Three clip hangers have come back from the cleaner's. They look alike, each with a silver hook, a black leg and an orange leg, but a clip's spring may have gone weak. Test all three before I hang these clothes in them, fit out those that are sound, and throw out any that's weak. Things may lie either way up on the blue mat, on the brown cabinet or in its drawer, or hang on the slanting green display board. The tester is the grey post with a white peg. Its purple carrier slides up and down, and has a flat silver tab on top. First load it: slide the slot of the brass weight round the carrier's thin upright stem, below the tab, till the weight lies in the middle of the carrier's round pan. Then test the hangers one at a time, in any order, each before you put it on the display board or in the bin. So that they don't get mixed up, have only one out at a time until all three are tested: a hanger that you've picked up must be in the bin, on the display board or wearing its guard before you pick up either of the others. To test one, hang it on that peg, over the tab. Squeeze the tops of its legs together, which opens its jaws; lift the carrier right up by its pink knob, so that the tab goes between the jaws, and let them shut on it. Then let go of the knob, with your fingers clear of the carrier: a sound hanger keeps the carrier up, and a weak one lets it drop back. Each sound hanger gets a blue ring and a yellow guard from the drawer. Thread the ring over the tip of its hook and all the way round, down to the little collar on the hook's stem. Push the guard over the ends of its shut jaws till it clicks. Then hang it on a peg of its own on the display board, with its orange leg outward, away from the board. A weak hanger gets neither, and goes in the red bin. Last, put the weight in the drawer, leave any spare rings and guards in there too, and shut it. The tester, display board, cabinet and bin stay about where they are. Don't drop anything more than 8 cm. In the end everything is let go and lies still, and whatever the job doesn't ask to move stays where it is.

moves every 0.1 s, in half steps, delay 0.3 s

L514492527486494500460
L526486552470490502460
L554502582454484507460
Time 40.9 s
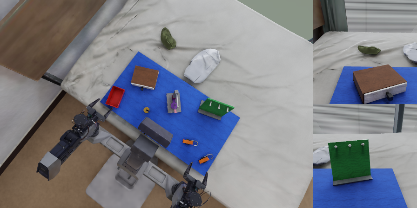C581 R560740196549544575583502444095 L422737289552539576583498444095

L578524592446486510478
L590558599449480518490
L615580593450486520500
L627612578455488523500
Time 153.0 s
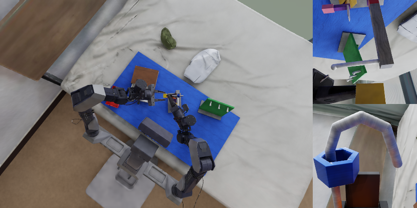C581 R516728299457501590524597510037 L510727298589546506499489599035

R550494495488520455490 L468490503
R562486491489522445490 L484498501
R578498483484520441490 L493506500
R587512474480518443490 L494510499499498506500
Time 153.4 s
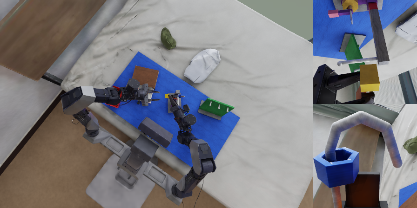C581 R520732299465513593539592502037 L502722298589545506499489599035

R602538464477516445490 L494512499
R617560458474516445490 L496510501
R619582450470512450490 L497508502
R615592448469510456490 L496508501
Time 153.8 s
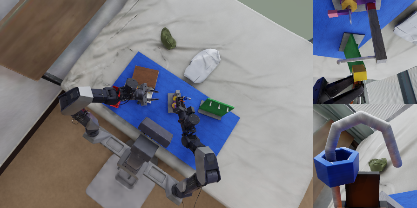C581 R532735296483534593569571487037 L501722298589545506498489599035

R615594448471508462490 L497508499
R613594449472506463490 L497508499
R609596447473506468490 L496508501
R602600447471504472490 L496508501
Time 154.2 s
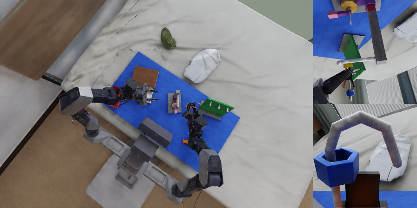C581 R555750287507552585589535471037 L500722298589546507498489599035

R583584455475504478490 L496510501
R565566465481504484490 L497510499
R534538479490502492490 L497508502
R515518490 L496508501
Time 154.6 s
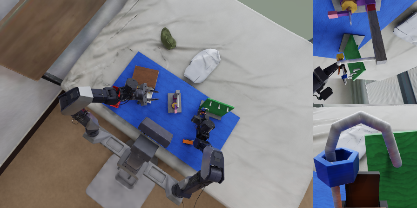C581 R575766278522563575594508465037 L500722298589546507498489599035

R505506497 L496508501
R505502497 L497510499
R505500497 L498508501
R505502497 L496508501
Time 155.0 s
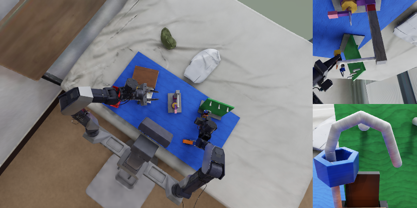C581 R580773275526566570593501464037 L500722298589546507498489599035

R505502497 L496508501
R505502497 L496508501
R505502497 L498508501
R505502497 L498508501
R505502497 L497508499
R505502497 L496508501
R505502497 L496508501
R511506519 L496508501
R515512543497500499490 L497508499
R517512554 L498508501
R513514547497498499490 L497508502
R509514538 L496508501
R509512535 L496508501
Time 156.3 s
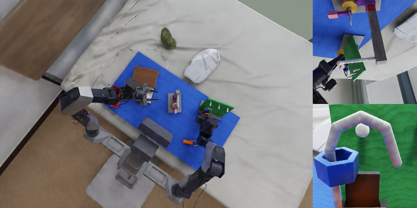C581 R582773278526566570593501464037 L500722298589546507498489599035

R508512529 L497508499
R508514522 L496508501
R506516508 L496508501
R506516501 L497508502
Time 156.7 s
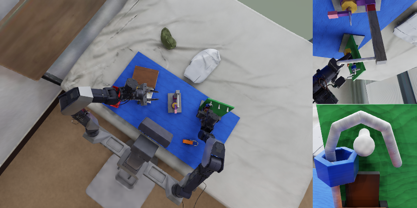C581 R585775286526567569594500465037 L500722298589546507498489599035

R504510499 L498508501
R503504498 L497508499
L497508499
L496508501
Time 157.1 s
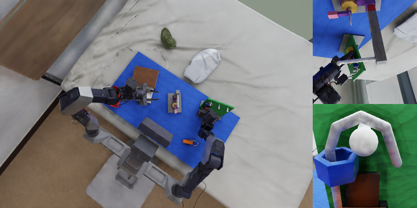C581 R586778288526567569594500465037 L500722298589546507498489599035

L496508501
L496510501
L497510502
L497508502
L497508499
L497508499
L497508499
L496508501
L496508501
L498506501
L497506499
L497506499
L498506501
L498506501
R500502500500500500514 L498506501
R500500500500500500513 L497506499
R500500500500500500511 L496506501
L497504502
L497506499
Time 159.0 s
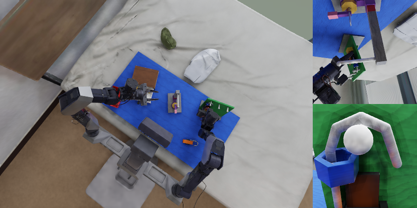C581 R586778288526567570594500465043 L500722298588546507498489599035

L497506499
L497506499
L497506499
R493484486 L497506499
R488468472 L497506499
R478456450497504507500 L497506499
R472442439499508513500 L497506499
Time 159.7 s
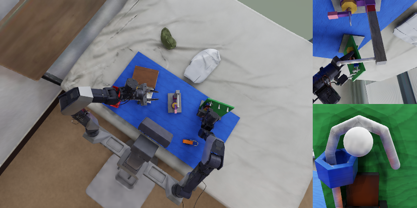C581 R586778288526567570594500465048 L500722298588546507498489599035

R465466427490516531500 L497506499
R462488424481524547500 L500504500
R463500428479530551500
R470502431478532549500
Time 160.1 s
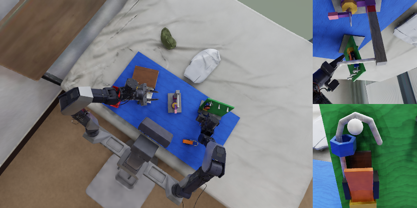C581 R582774276523572565592506461048 L500722298588546507498489599035

R472504434477534548500
R472506432473538545500
R475504435473540543500
R474506438473540543500
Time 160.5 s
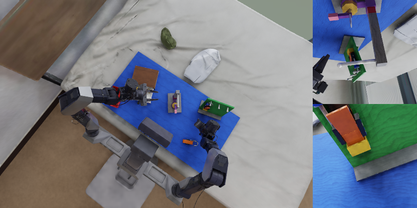C581 R574775263508585551577527443048 L500723298588547507498489599035

R474508438471540539500
R474510438470542538500
R472510439469542536500
R473514436466542535500
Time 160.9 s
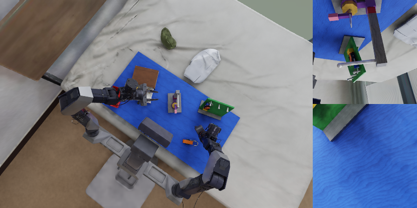C581 R567778247487594531543534416048 L500723298588547507498489599035

R473514436465542534500
R473514436462544533500
R476514444468536527500
R482512456475528520500
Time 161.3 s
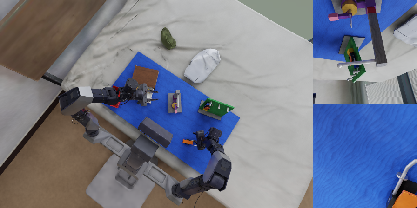C581 R561779236470594518507521403048 L500723298588547507498489599035

R490508475485514510500
R495504489493504505500
hold
hold
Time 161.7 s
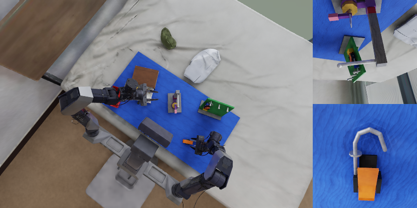C581 R557781226458590509483502401048 L500723298588547507498489599035

hold
R498528501500502500508
R495554503502502499508
R490566500498500501505
R486564497
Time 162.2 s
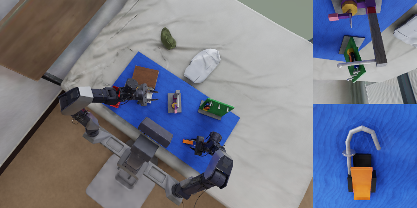C581 R557781226457590508482500402048 L500723298588547507498489599035

R484552499
R482540498
R478532500
R478530503
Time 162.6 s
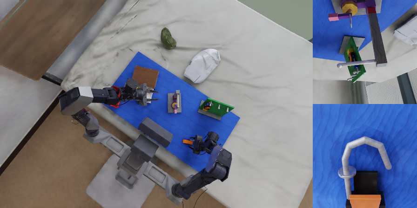C581 R557793227458590510480501402056 L500723298588547507498489599035

R481520501
R487508499
R493502500
R494500502
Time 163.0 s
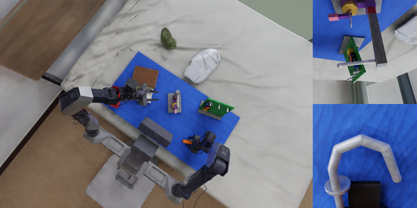C581 R554799227457590510479501402056 L500723298588547507498489599035

R494500502
R494500502
R494500502
R494500502
R496500501
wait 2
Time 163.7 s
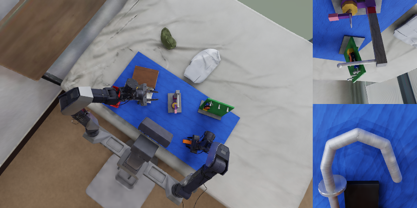C581 R554799227457590509480500402056 L500723298588547507498489599035

hold
R498500501501500497460
R498500501499500498460
R498498501500500500460
R501498502500500500464
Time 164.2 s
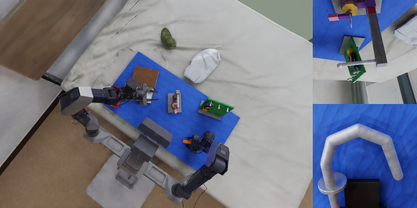C581 R553799227457590509480500402050 L500723298588547507498489599035

R502498503502500499464
R502498503503500501464
hold
hold
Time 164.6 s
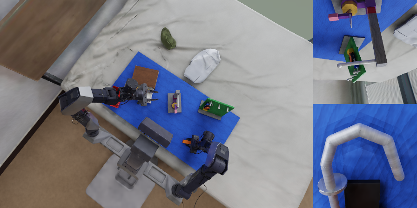C581 R553799227457590508481500402037 L500723298588547507498489599035

R504484502
R504468502
R508450504
R513436508
R515436511505502497490
R514440510
R511464509
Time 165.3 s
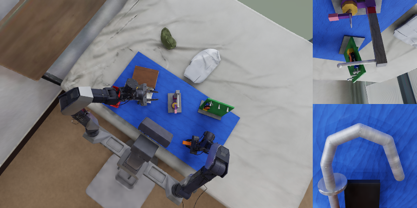C581 R552794225456590506481497402037 L500723298588547507498489599035

R510484508
R508494504
R505496504
R505496504
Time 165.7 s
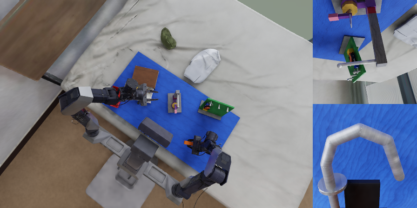C581 R553786226457590507481498402037 L500723298588547507498489599035

R506496505
R506498505
R508498504
R505498504
R505498504
R505496504
R507496503
R507498503
R501492516512488492490 L502506499516510501515
R495488528521474485490 L506514498532518500515
R485480542533460477490 L509524496546526500509
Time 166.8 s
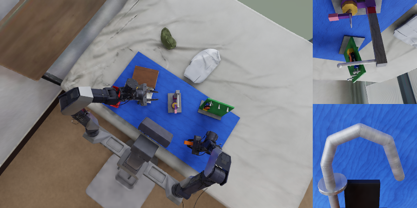C581 R553786226457590507481498402037 L500723298588547507498489599035

R476476546536452475490 L510532493556530503500
R474472550540450473490 L508534494557530505500
R475472551540452473490 L510532493558532504500
R473470553540452473490 L509532492558532504500
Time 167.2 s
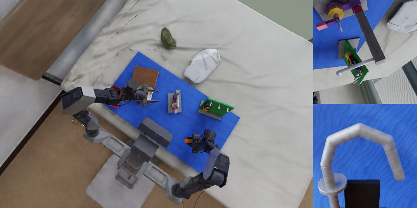C581 R553784231465593513502515401037 L501725298589545506512463592050

R473470553541452472490 L509534492557532502500
R471470554542452469490 L509534492557532502500
R472472551539454468490 L508536494560530502500
R469472553539456468490 L508534494560530502500
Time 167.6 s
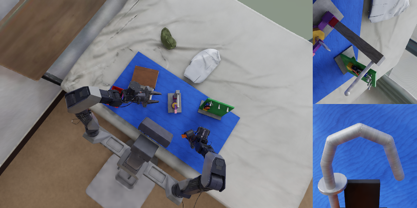C581 R549780241477593528540535415037 L503730297590544506531428562050

R469474553539458466490 L508534494558530504500
R467474554539460466490 L508534494559530501500
R467474554538460464490 L507534493559530501500
R465474555539462461490 L507536493560530502500
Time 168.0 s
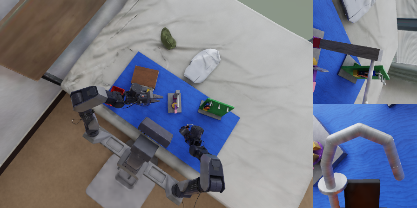C581 R544775252487587547573541444037 L505735296591542505541410517050

R464478554539466461490 L510534493560530502500
R463478555540468460490 L510534493559528501500
R462480558540472460490 L507534493560528502500
R467486547532478468490 L507536493560528502500
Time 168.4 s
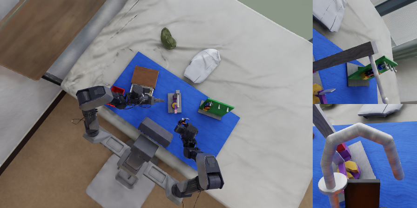C581 R539768264495573568593528478037 L507741294592540504539414467050

R472494536523484474490 L510534493559528501500
R484500519511492485490 L509536492559528501500
R490504507 L507536493562528501500
R496502501 L507534493559528501500
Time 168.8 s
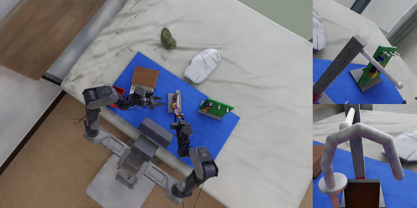C581 R534763274498555584600507498037 L509745293592539504530436430050

L507532493557526502500
L505528494546520500500
L504522495534516501500
L501516497517508500500
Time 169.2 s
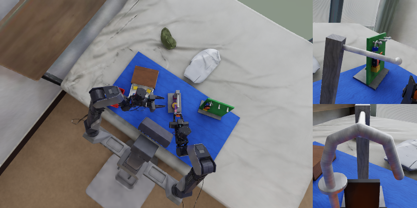C581 R532763276499551586600500501037 L512751292593537502510479403050

L500506500
hold
hold
hold
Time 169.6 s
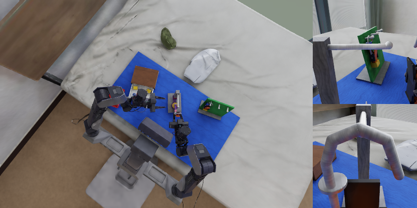C581 R532763276499551586600500502037 L512754291593536501502500400050

R501500526
R502500552497500499490
R503498564
R504498558
R505502553
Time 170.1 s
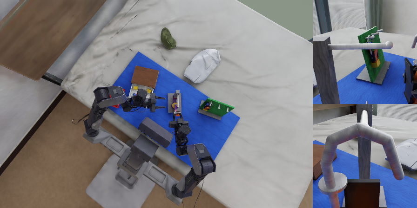C581 R532763278498552585600500502037 L512755291593536502502500400050

R505504553
R505508545
R505512535
R507520517
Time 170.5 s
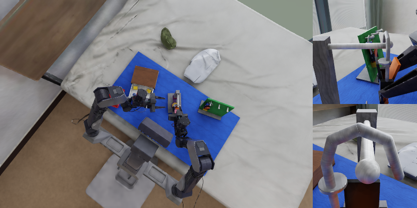C581 R531763289498552585600500502037 L512755291593536502502500400050

R510522508
R511516502
R511510502
R510506500
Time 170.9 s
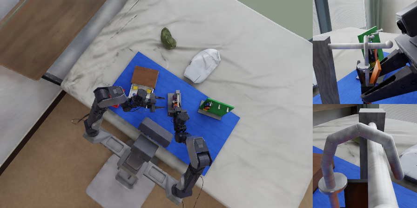C581 R530764294498552585600500503037 L512755291593536501502500400050

R510506500
R510506500
R510506500
R510506500
R507506500
R504504499
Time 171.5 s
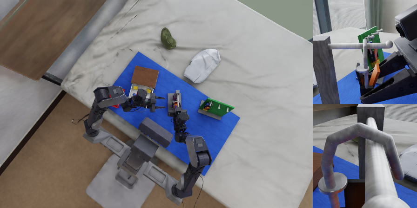C581 R530765295498552586600500502037 L512755291593536501502500400050

hold
hold
R502502499500500500520
R500502500500500500520
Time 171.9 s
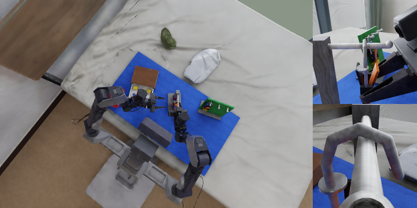C581 R531765295499552586600500502037 L512755291593536501502500400050

R500502500500500500517
hold
hold
hold
hold
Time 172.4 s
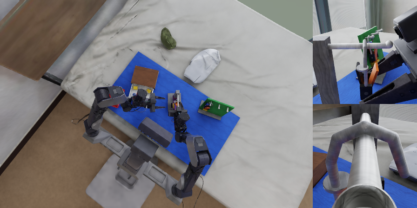C581 R531766295498552585600500502055 L512755291593536501502500400050

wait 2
R500486483
R501472466
R500476440498500501500
R501474431498500501500
R499526421490498500500
R495568419486498500500
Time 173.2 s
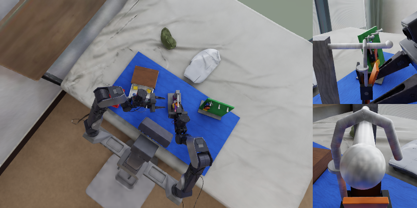C581 R532766290498553585600500502055 L512755291593536501502500400050

R494578429484500501500
R494580439481500501500
R498542470490500500500
R500518486
